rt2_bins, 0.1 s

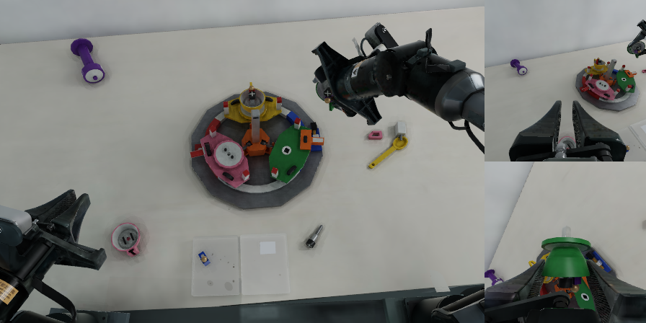R 405 -162 149, 50 20 -84, -61 -61 -51, 55. L 174 246 237, 87 -27 -41, -31 -95 -3, 18. Camera 2 0 695, 43 2 -90, -4 -100 -4

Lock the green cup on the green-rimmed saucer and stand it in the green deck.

0 123 131 126 136 138 123 220 128 128 128 128 128 128 211
